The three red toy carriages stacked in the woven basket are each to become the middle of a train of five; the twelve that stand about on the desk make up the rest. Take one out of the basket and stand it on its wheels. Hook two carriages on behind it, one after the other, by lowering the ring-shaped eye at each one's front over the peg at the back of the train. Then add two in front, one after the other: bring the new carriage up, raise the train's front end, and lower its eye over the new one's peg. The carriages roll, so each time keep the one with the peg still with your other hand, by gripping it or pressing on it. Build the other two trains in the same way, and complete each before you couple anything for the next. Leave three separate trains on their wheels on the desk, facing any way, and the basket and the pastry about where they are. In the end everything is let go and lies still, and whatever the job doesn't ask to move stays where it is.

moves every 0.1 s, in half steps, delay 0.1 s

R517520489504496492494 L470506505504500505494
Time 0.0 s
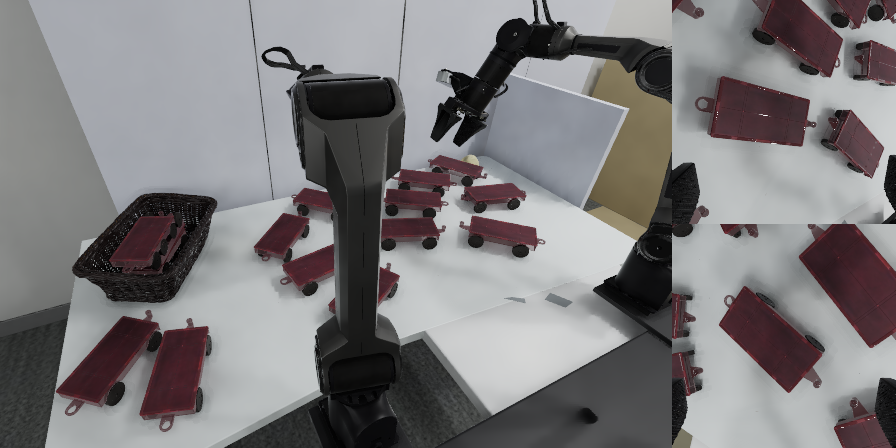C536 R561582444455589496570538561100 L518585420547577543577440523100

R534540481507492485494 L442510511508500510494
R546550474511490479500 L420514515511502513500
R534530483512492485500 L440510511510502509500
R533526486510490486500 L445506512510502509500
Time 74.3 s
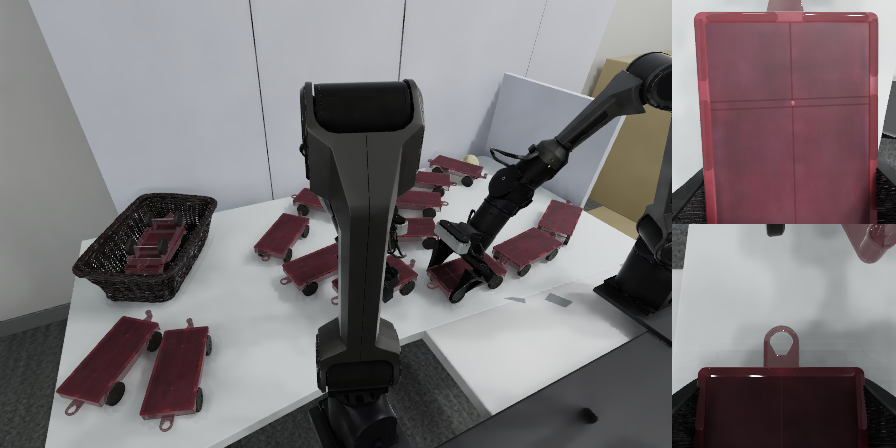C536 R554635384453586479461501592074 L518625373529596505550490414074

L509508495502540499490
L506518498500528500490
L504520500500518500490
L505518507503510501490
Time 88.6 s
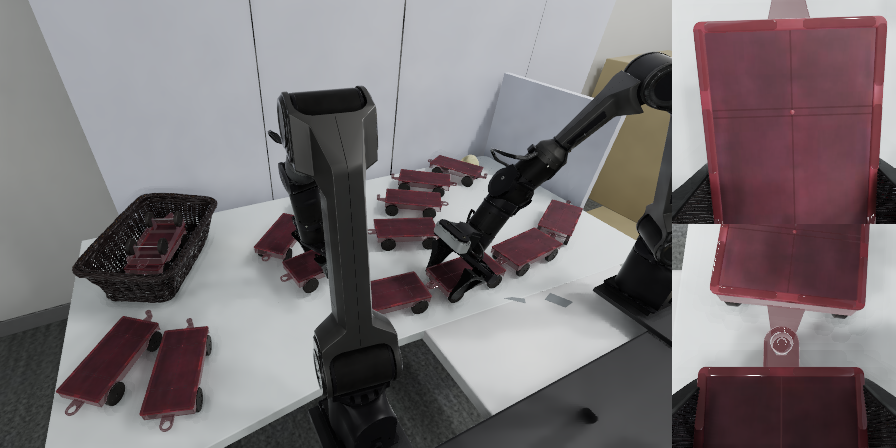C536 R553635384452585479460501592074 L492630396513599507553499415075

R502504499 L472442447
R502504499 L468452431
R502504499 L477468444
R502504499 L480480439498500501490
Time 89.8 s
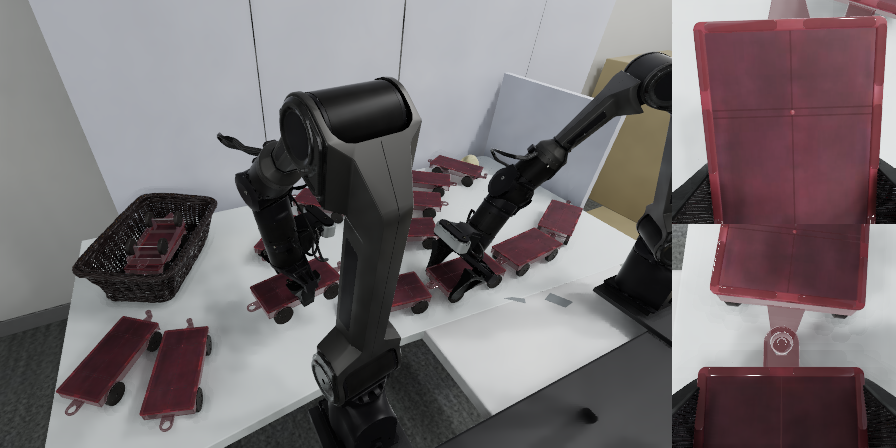C536 R553635384452585479460501592074 L481620366513599507556498417075

R502504499 L491518441
R502504499 L492522437503500501490
R502504499 L493518452
R502504499 L495522470
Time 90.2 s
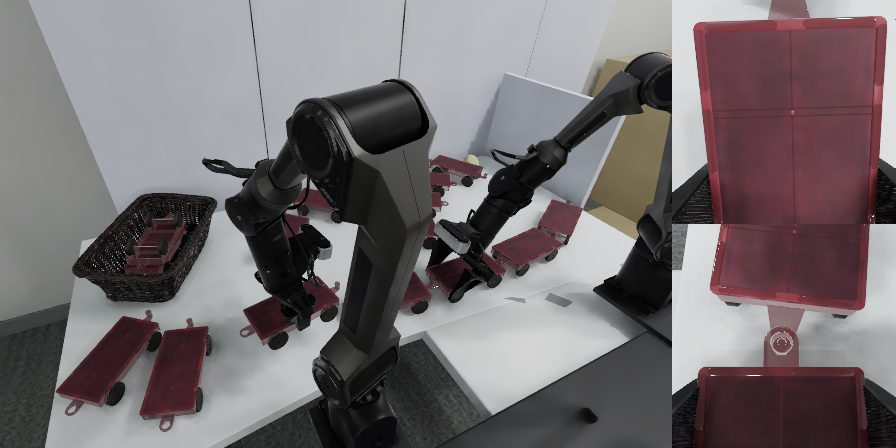C536 R553635384452585479460501592074 L481624356513599506556498417075

R502504499 L497526482
R502504499 L498524490
R502504499 L498524494
R502504499 L499522498
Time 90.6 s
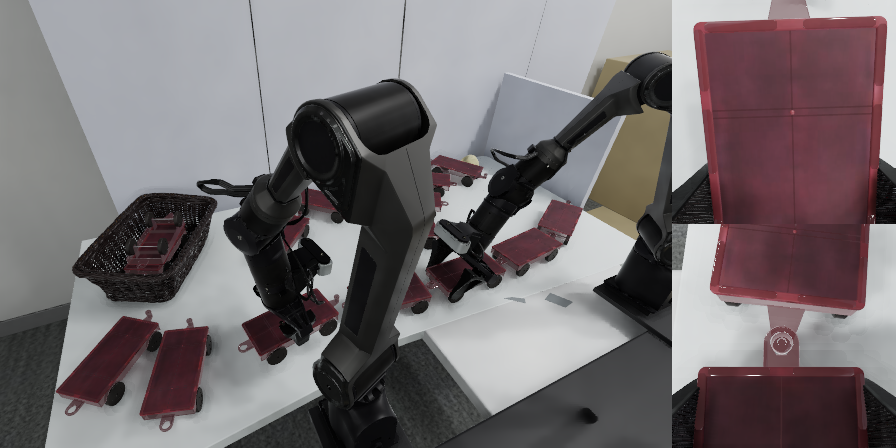C536 R553635384452585479460501592074 L480628352512599508556500417075

R502504499 L499520498
R502504499 L500518500
R502504499 L500516500
R502504499 L500518500
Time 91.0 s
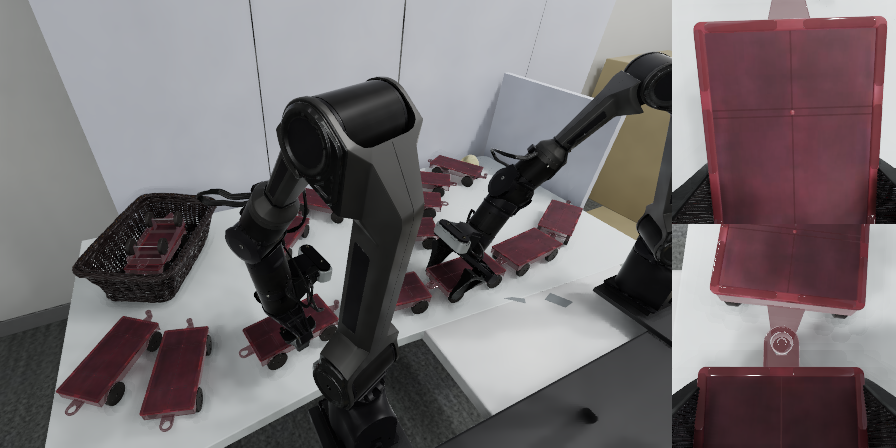C536 R553635384452585479460501592074 L480631352512599508556500417075

R502504499 L501516497
R502504499 L501510497
R502504499 L502504499
R502504499
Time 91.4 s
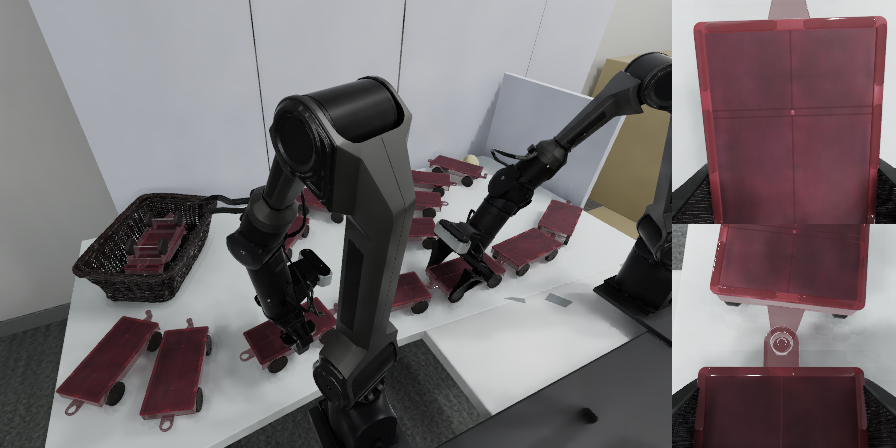C536 R553635384452585479460501592074 L480633352512599508556500417075

R502504499
R502504499
R502504499
R502504499
R502504499
R502504499
R502504499
R502504499
R502504499
R502504499
R502502499497502499521
R502500499497502499521
R497452497497502499513
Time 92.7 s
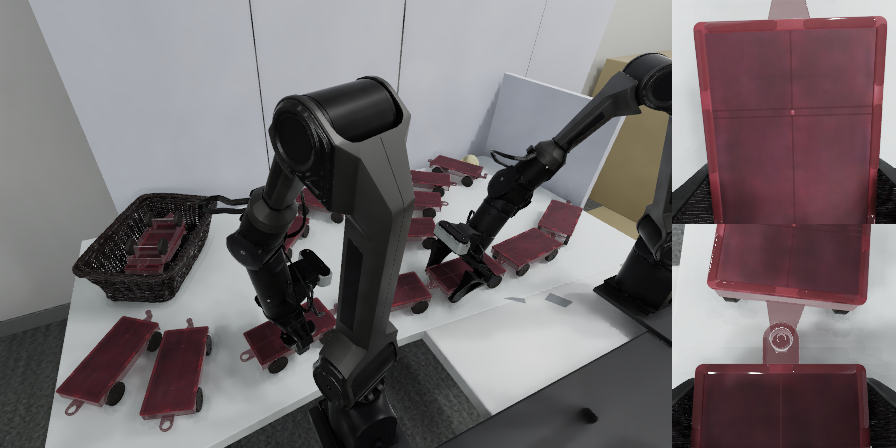C536 R554636385454586479461501592087 L480633352512599508556500417075

R485396493
R453396483496500508500
R426420474495500510500
R413444466491500510500
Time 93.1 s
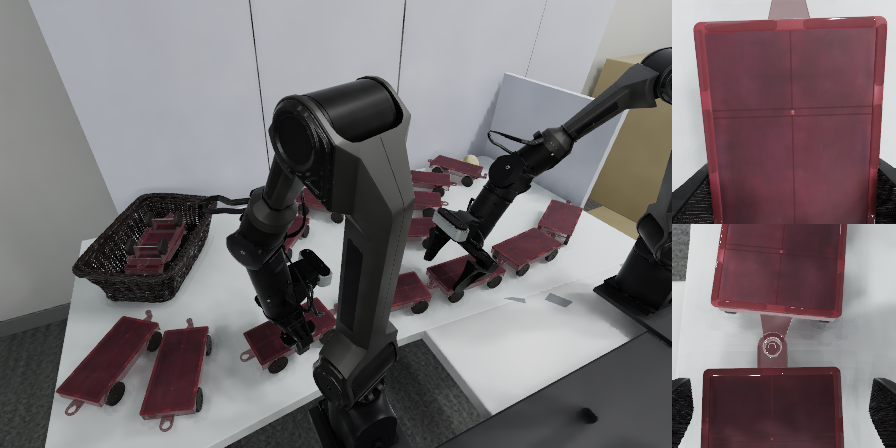C536 R551628385454586480462502592093 L480633352512599508556500417075

R431460470492500507500
R433466469494500507500
R425468466494500507500
R413466462494502507500
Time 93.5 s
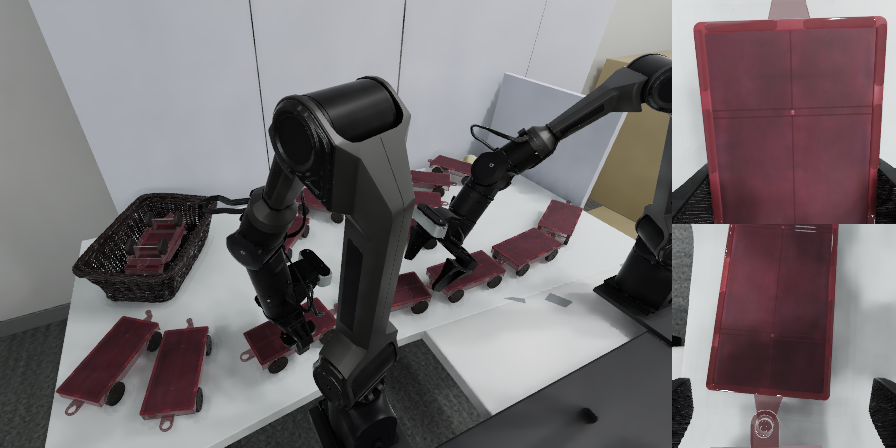C536 R540625382452585478463503593093 L480633352512599508556500417075

R432468467494502507500
R432466467496504506500
R427464465498506507500
R421462465498506507500
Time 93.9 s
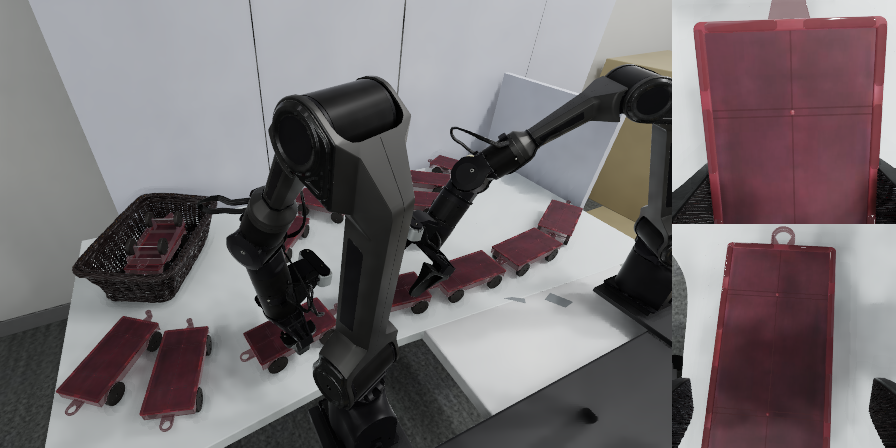C536 R529625378451584477465505593093 L480633352512599508556500417075

R435464469498504507500
R445466473498504507500
R452466475498506505500
R459464477498504507500
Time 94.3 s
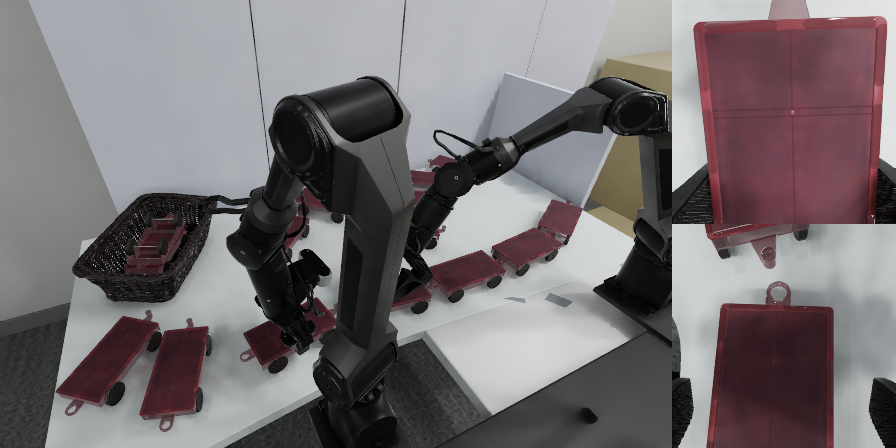C536 R519624375449584479467504594093 L480633352512599508556500417075

R465464479498504507500
R470466481498504507500
R472464483498504507500
R474464482498502507500
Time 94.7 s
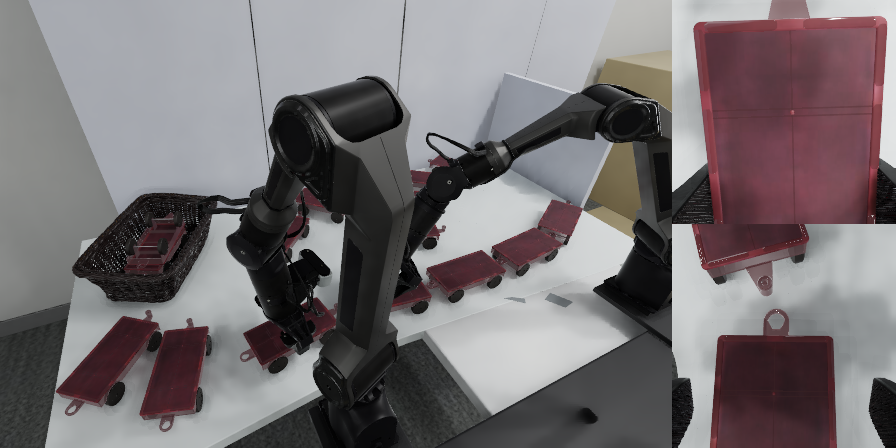C536 R515624373448583480470504595093 L480633352512599508556500417075

R474464482498502507500
R472464483498502507500
R477464483498502507500
R482464485498500507500
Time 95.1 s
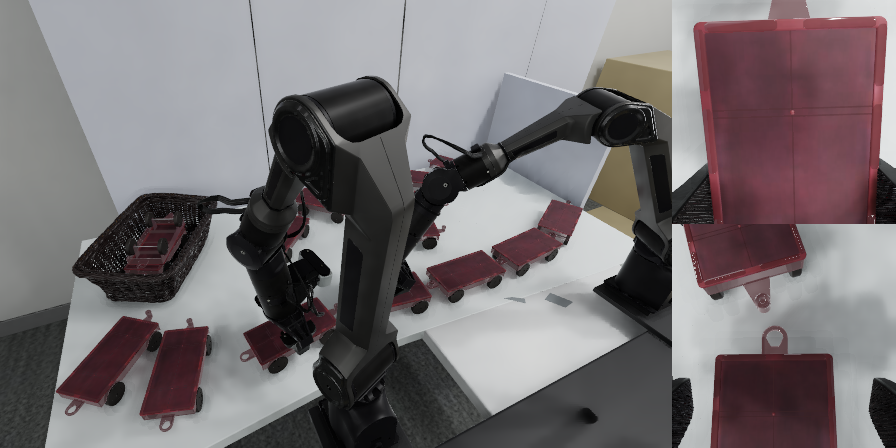C536 R512624372447583481472503596093 L480633352512599508556500417075

R486464486498500507500
R489464487498500507500
R489464487498500507500
R489464487498500507500
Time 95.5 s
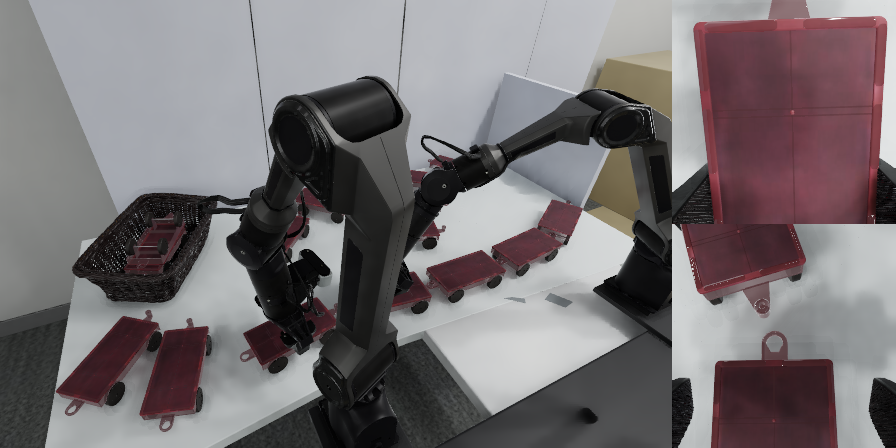C536 R512624372447583482472503596093 L480633352512599508556500417075

R489464487498500507500
R490468491
R493474494
R497482497
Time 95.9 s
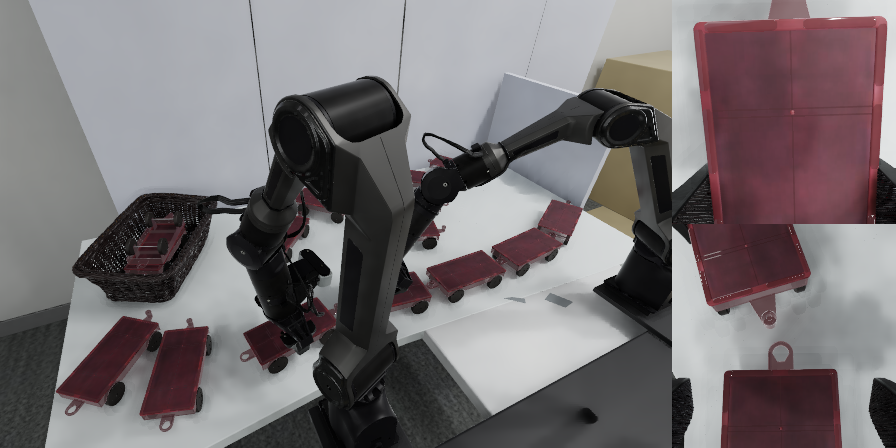C536 R510621371446582481472503596093 L480633352512599508556500417075

R499490498
hold
hold
hold
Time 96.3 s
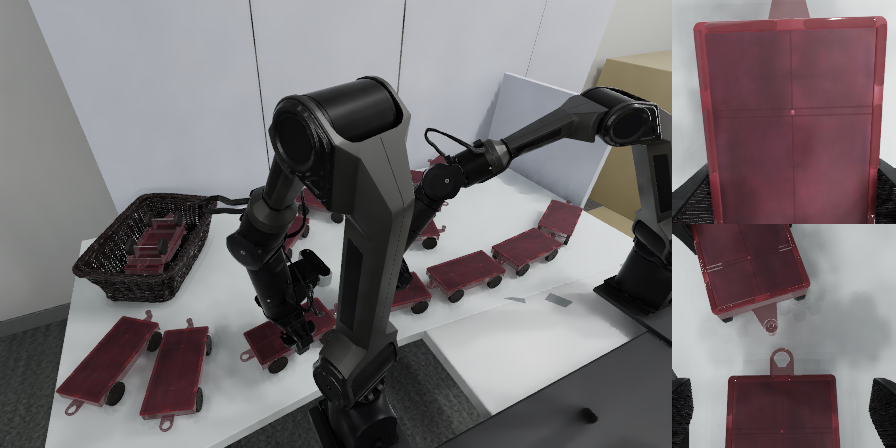C536 R510620370445581481472503596093 L480633352512599508556500417075

hold
R500526500
R500544500500498500500
R500558500
R503564501
R503560503
R501546504
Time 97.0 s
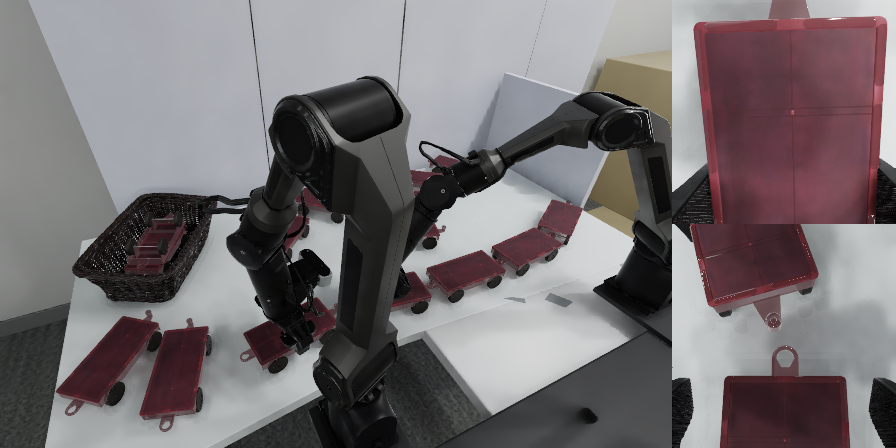C536 R510625370445581480470503595093 L480633352512599508556500417075

R502540506
R502538506
R505538507
R505538507
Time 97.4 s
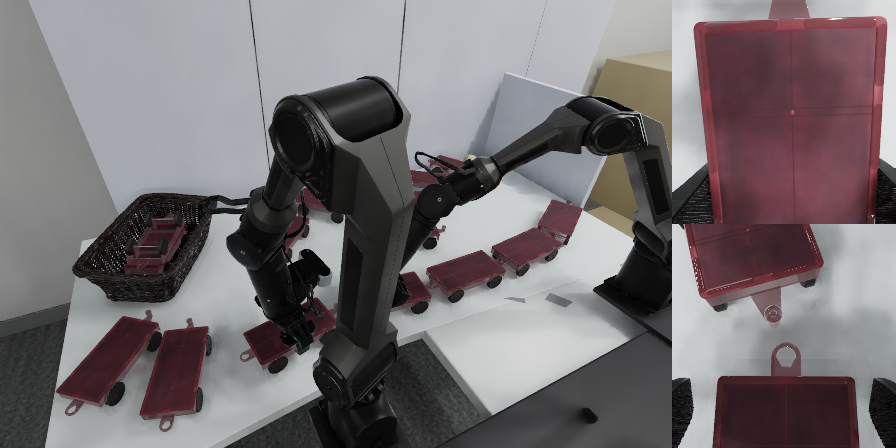C536 R509629369444581480470503595093 L480633352512599508556500417075

R505536507
R505530507
R505526507
R505522509
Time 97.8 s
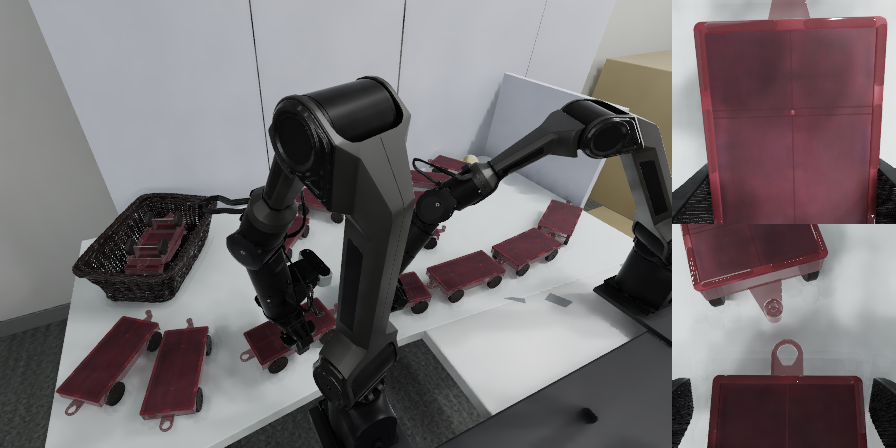C536 R509632369444581480470503595093 L480633352512599508556500417075

R505520509
R505520509
R505520509
R507514506501500497469
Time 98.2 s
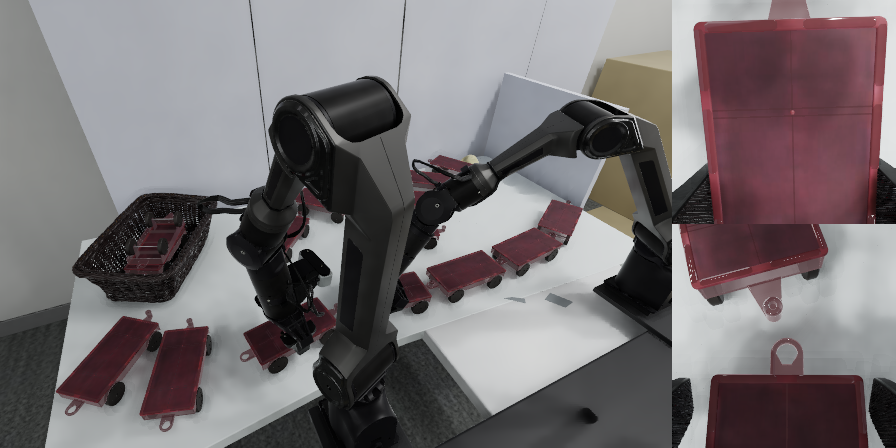C536 R510632369445581480470503595093 L480633352512599508556500417075

R503506503501500497469
R501500504502500499482
R501500502500500500488
R501500502500500500488
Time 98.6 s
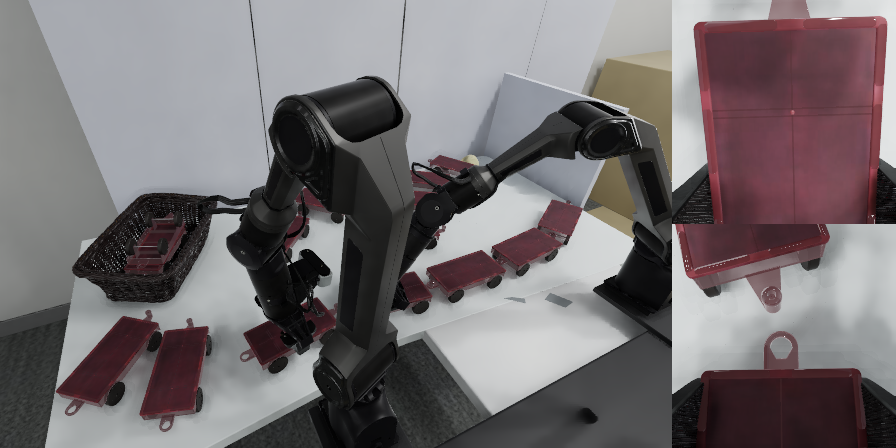C536 R510634369445581480470503595075 L480633352512599508556500417075

R501500502500500500488
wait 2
R501486502 L499502498
R501470502 L498506494
R501460502 L498508494
R500448500 L495508493
R497450499 L495506498
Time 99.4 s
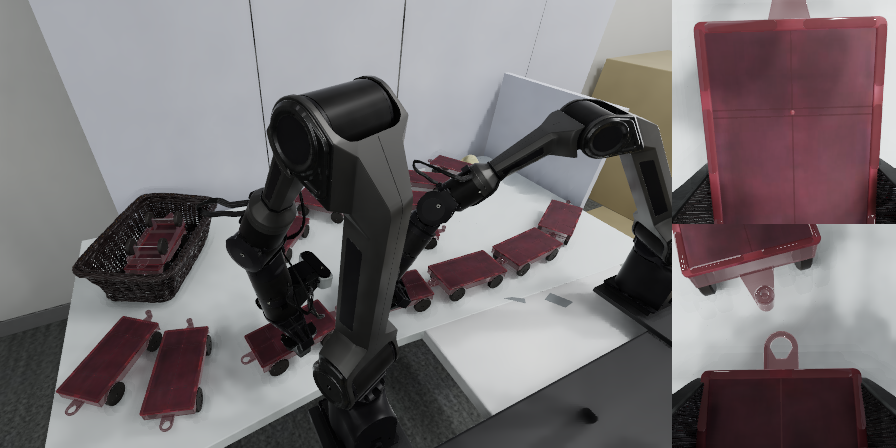C536 R511632370446582481470503595075 L481634351514599507556498417075

R493456498 L494502500
R493466498 L494502502
R493472498 L494502502
R491472499 L500500506
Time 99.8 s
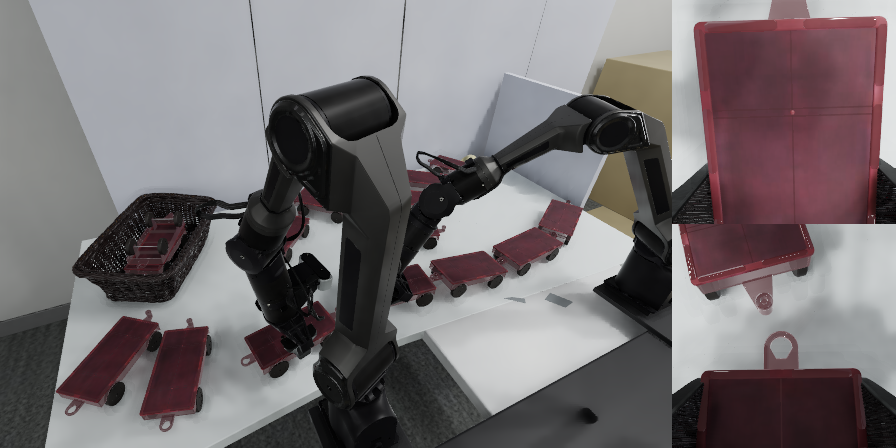C536 R511629370447582481470503595075 L481634351514599507556499417075

R491474499 L509500512
R490474497 L516500515
R493478498 L518500515
R496486500 L513498512
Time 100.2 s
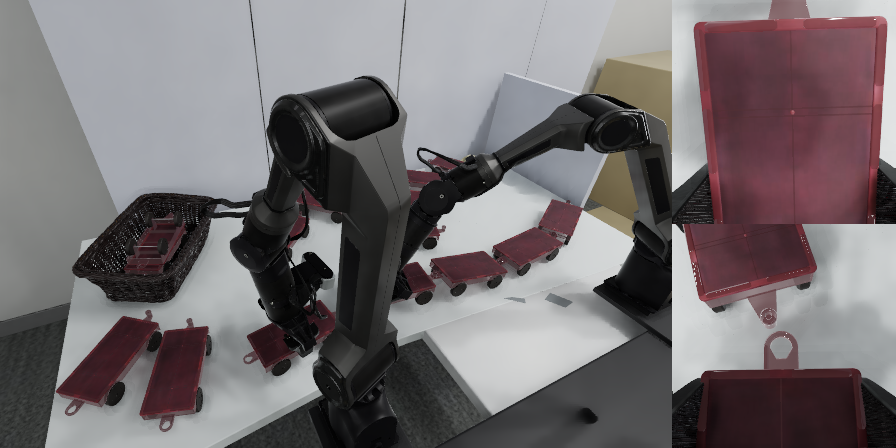C536 R511627370446582480470503595075 L482635352513599507555499417075

R497498499 L511498513
R497506499 L513498512
R500508500 L513498512
R500510500 L508498510
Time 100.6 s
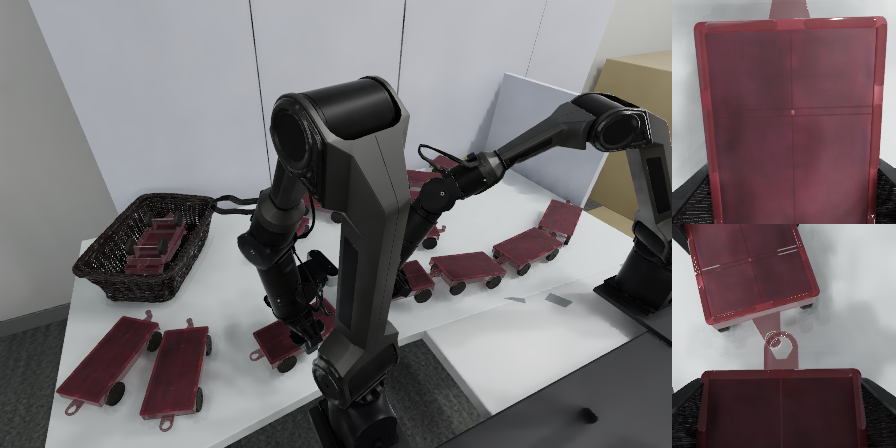C536 R510626370445581480470503595075 L484635354513599507556499417075

R500512500 L504498505
R500512500 L501498504
R500512500 L501498504
R500512500 L501496504
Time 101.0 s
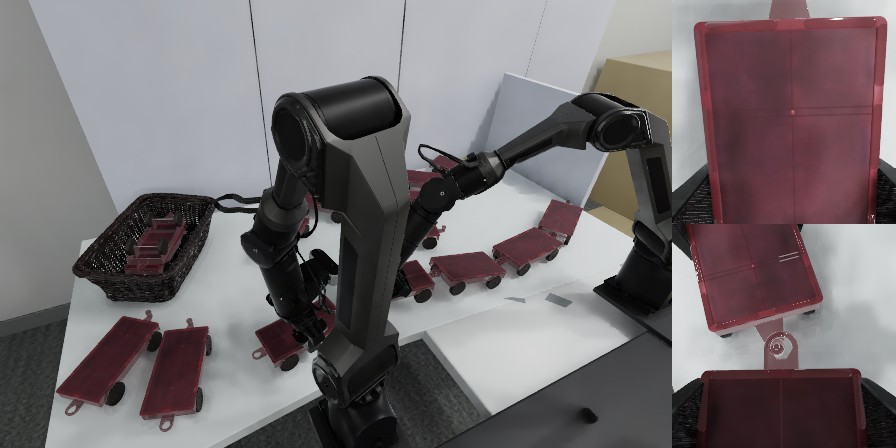C536 R510626370445581480470503595075 L485635354513599507556499417075

R500512500 L501498502
R500512500
R500510500
R503508501 L499498503
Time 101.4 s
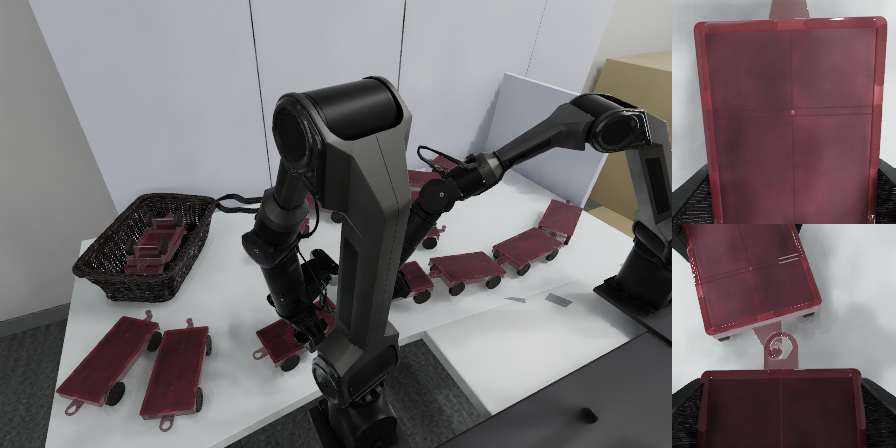C536 R510627370445581480470503595075 L485635354513599507556499417075

R503506501
hold
hold
hold
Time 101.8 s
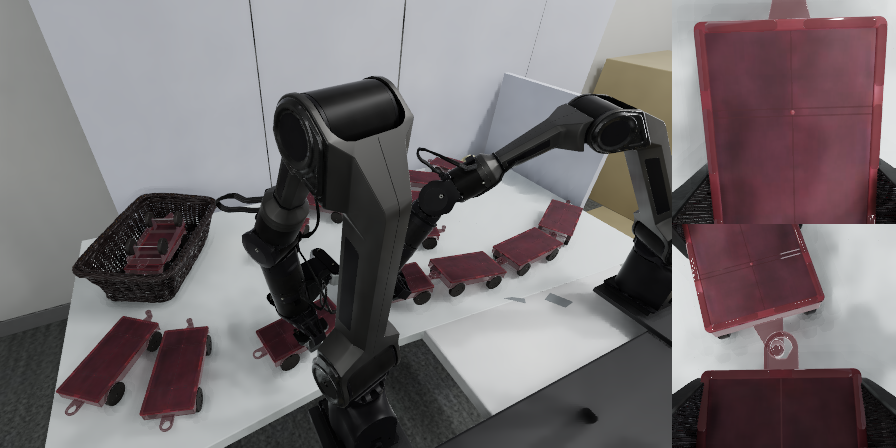C536 R510628370445581480470503595075 L485634354513599508556499417075

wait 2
R500502494
R498504488
R499506492
R499508492
R500506494
R500502494
